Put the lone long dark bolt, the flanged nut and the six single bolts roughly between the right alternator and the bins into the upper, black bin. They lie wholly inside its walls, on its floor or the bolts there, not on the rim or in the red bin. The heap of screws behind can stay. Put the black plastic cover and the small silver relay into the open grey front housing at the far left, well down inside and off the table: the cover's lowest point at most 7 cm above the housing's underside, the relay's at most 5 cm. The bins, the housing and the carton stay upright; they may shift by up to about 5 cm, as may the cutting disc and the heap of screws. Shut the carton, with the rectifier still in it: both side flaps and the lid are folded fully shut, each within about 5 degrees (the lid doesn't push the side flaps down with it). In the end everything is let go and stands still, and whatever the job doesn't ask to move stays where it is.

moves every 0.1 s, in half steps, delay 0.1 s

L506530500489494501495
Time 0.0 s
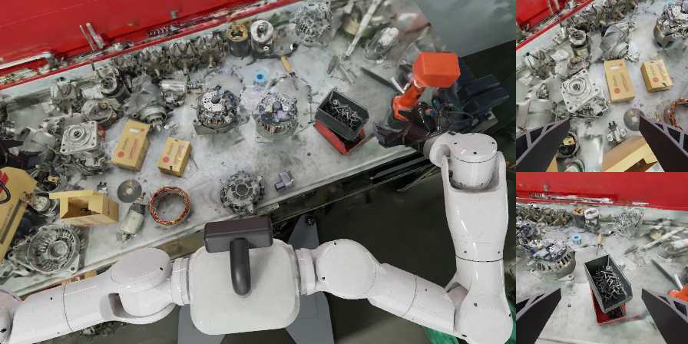C570 R586702361462558572589500546080e612693242 L356700340520583552592503460080e374672239

L513560499479488503495
L521600499464484505488
L525624500455480507490e514428541
L529636499452480509485e537374567
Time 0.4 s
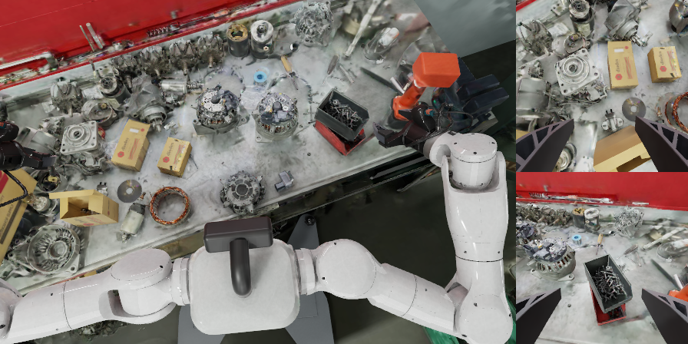C570 R586702361462558572589500546080e612693242 L359713341514591540596499470070e375670243

L520650487441474512490e550362610
L520668485446478511492e533420622
L518674486454484509500e515476617
L515664481470490505500
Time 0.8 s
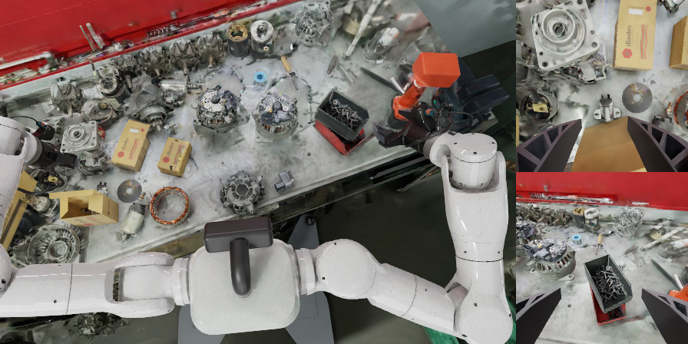C570 R586702361462558572589500546080e612693242 L363738342504599515599498486056e380654257

L509642490483494504500
L513618491488496499500e497528559
L506594491490496499500e509508562
L495550488491498504500
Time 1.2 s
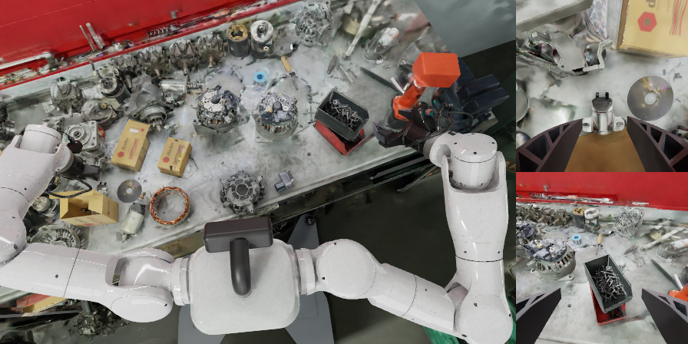C570 R586702361462558572589500546080e612693242 L365764341502600504600498491055e378659270

L500520494
hold
hold
hold
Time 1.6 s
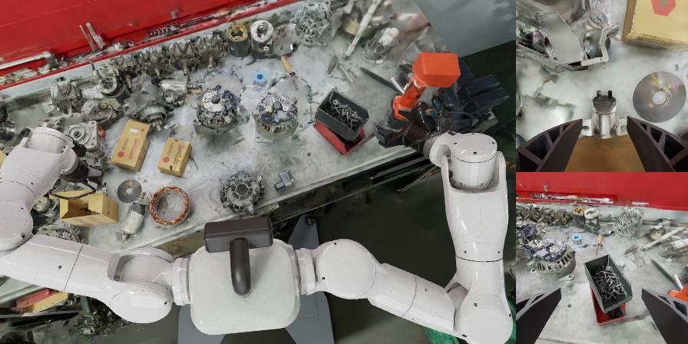C570 R586702361462558572589500546080e612693242 L364769340501600501600499491055e379660275

hold
L501522502
L501544502
L503562495
L503568495499500498500e511510544
L503564495e515506547
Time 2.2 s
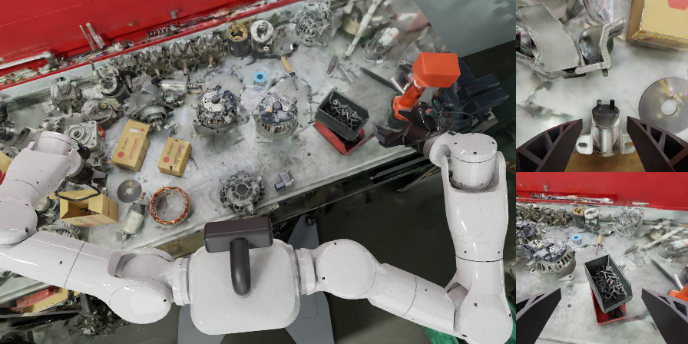C570 R586702361462558572589500546080e612693242 L365777341501600502600499491055e379663278

L497554489
L498532491498500501460
L501512494500500500460
L502502499500500500460
